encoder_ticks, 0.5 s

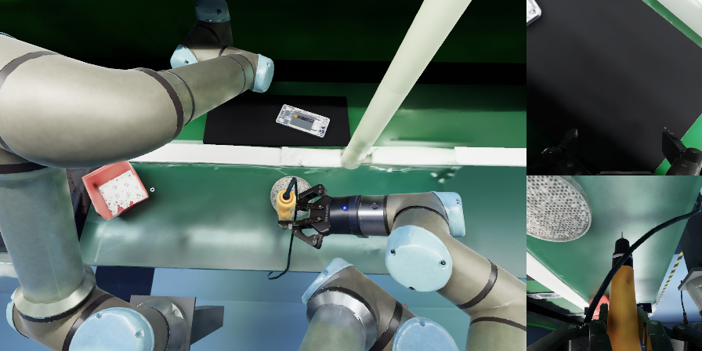R joints 52 -130 151 -74 -43 -134, 252 -37 183, 13 83 -55, -99 15 0, 31. L joints 69 -54 88 -124 -90 -56, 680 140 62, 0 0 -100, -58 81 0, 87. Camera 77 2 783, 41 2 -91, 3 -100 -1
2644,564,3764,1201,1563,521,31,2831,1435,3044,633,1023,1409,87

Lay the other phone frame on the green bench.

2644,564,3764,1201,1563,521,0,2712,1471,3006,635,1024,1062,88
